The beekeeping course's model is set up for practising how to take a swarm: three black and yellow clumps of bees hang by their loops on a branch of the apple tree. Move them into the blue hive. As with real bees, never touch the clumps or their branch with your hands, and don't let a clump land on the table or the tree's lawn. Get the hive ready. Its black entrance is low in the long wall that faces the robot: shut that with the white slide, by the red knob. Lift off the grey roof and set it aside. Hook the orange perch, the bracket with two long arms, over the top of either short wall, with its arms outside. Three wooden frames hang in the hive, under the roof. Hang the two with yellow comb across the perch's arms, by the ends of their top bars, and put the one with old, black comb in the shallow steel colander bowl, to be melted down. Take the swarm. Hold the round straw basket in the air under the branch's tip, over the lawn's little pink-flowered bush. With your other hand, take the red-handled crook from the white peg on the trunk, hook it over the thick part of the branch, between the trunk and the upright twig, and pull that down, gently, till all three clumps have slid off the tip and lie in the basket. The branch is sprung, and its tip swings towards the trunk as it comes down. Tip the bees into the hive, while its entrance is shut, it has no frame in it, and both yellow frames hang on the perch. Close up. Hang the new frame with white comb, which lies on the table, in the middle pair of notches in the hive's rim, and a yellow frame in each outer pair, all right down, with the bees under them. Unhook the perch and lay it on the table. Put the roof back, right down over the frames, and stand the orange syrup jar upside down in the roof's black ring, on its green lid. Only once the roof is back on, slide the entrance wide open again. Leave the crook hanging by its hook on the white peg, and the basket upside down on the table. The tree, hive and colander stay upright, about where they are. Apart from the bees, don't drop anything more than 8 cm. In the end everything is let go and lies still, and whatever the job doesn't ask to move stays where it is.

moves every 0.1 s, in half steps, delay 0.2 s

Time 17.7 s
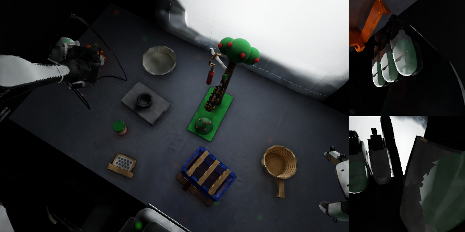C568 R593639265471591528481523405095 L421678381534567566412500547089

L502506499500500500483
L500502500500500500486
L501502498500500500486
L501502498500500500486
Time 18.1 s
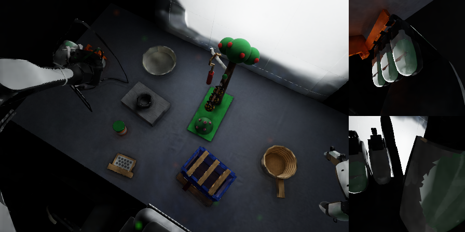C568 R593639265471591528481523405095 L422680381535567566412500547083

L503472497
L505442495499502502490
L533432466499522502490
L551428444503538505490
L561434424502546509490
L566436419502546507490
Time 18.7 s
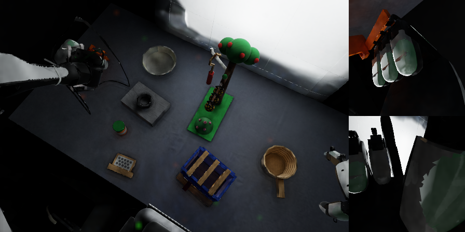C568 R593639265471591528481523405095 L429673373542569559419500559083

L569440418500546506490
L566440421502544507490
L567440423503546505490
L570442422503546505490
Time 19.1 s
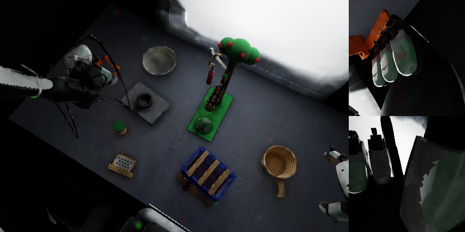C568 R593639265471591528481523405095 L444665356555573541442497582083

L571446418502546507490
L573450419501546504490
L576460415501546504490
L578466416501548504490
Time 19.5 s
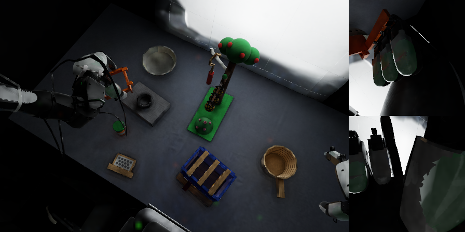C568 R593639265471591528481523405095 L461657338562577519477495597083

L581476413499550504490
L583484411499550504490
L584490409499548504490
L586492408497550503490
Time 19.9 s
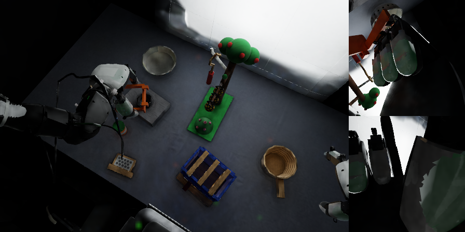C568 R593639265471591528481523405095 L475653321560580498511495599083

L591496405497550503490
L592496403497550503490
L595498400495552503490
L597496398493552502490
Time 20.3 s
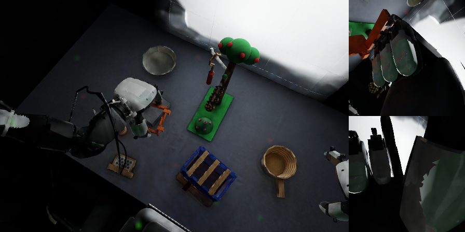C568 R593639265471591528481523405095 L488653307552583481539497592083

L580510416494542500490
L565524433494532498490
L534522462496518501490
L515510483498506499490
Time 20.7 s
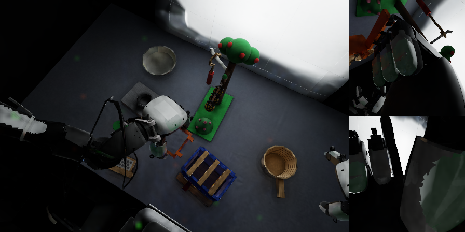C568 R593639265471591528481523405095 L504655290541583463565501576083

L505500497
hold
hold
hold
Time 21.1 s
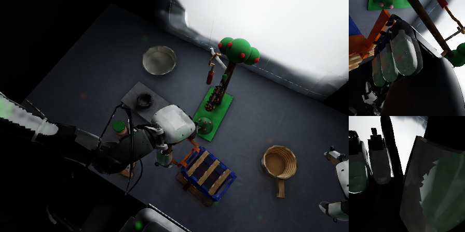C568 R593639265471591528481523405095 L505656289541583462567501575083

hold
L504506501499500498490
L510512501
L506522500
L507528496
L504526495
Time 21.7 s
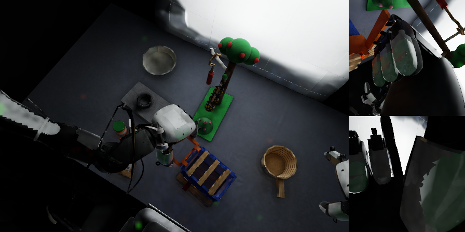C568 R593639265471591528481523405095 L506658290542583462566500575083

L502522494
L501514496
L501506498
hold
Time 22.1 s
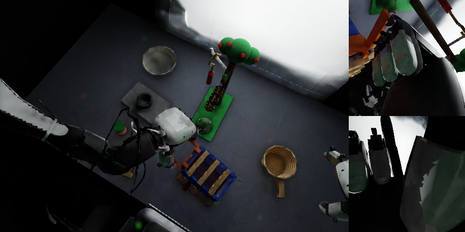C568 R593639265471591528481523405095 L506662289542583462566501575083

hold
L500502500498502499515
L500502500498502499515
L499502502500500500512
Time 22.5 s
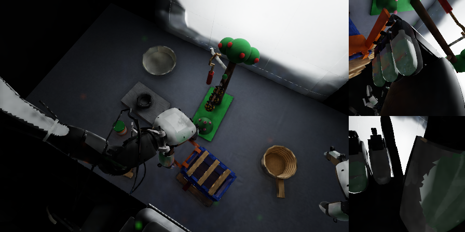C568 R593639265471591528481523405095 L506662289542583462566500575083

L500500500500500500507
L501500498500500500506
L501500498500500500505
L500500500500500500505
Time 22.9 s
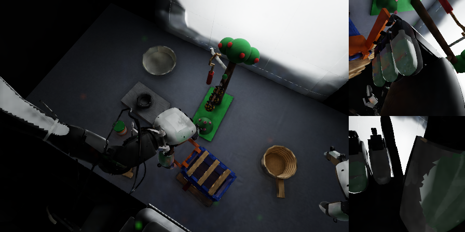C568 R593639265471591528481523405095 L506662289542582462567501574089

L500474500
L500448500
L510420493505500504500
L518408488510498507500
L544432462518496518500
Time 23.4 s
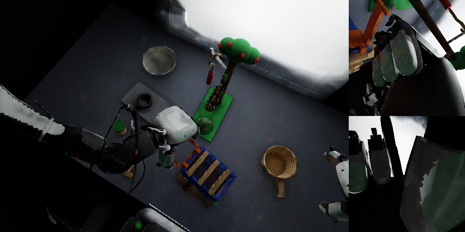C568 R593639265471591528481523405095 L506655289537586464568501573089

L564464441527496528500
L569504426518502524500
L562528428512508518500
L542524447506510510500
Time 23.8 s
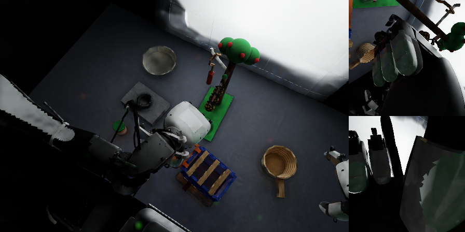C568 R593639265471591528481523405095 L512646286525595480564499577089

L522514467499508504500
L508504486
hold
hold
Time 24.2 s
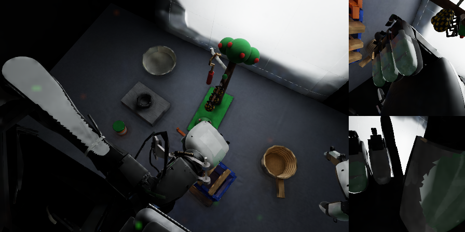C568 R593639265471591528481523405095 L517649279521596481567500574089

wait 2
L498518499
L497536497
L495544496
L497542497
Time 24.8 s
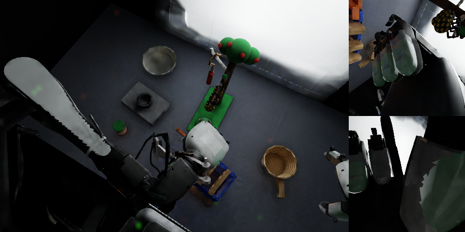C568 R593639265471591528481523405095 L517652280521596481566500575089

L500524500502502501475
L501510498502502501475
L502500499500502500483
L501500498498502499486
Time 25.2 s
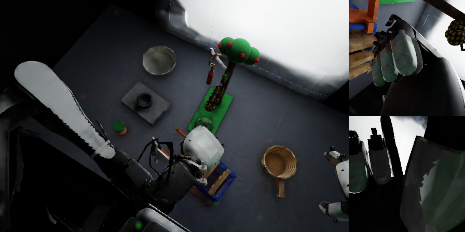C568 R593639265471591528481523405095 L516657280520596482566500575083

L501500498500500500486
L501500498500500500486
L501470498
L500440500
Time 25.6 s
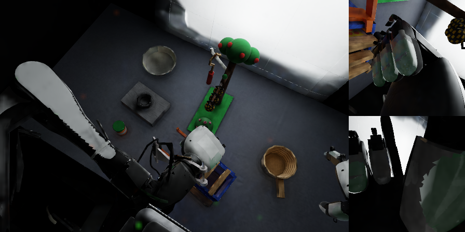C568 R593639265471591528481523405095 L516658279520596482567500574083

L502420501
L501418502
L472430505503510488490
L445440503505522481490
